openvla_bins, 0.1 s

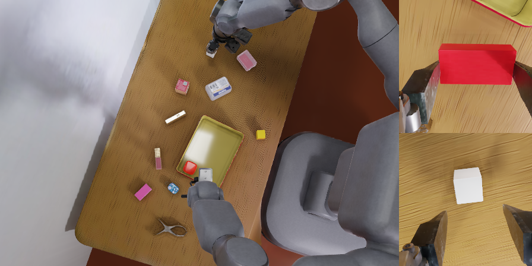R 48 -331 1439, -17 7 98, -48 87 -15, 50. L 18 234 1351, 0 17 99, 100 2 0, 59. Camera 1448, 0 -17 -99

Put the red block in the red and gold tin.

128 128 128 128 128 128 144 130 114 129 129 131 149 141
